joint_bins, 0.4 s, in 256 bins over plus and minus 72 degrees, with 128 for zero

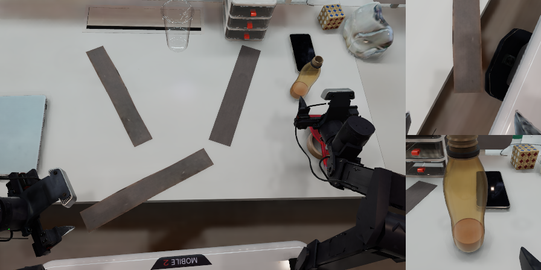R joints -21 93 31 47 -19 -5, 421 -390 111, 96 1 -28, 1 -100 -1, 86. L joints 9 50 51 -80 29 70, 154 241 163, 21 -44 -87, -90 -44 1, 86. Camera -3 10 859, 41 -10 -91, -8 -99 7

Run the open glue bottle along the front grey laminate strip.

134 151 150 130 133 129 255 128 128 128 128 128 128 255
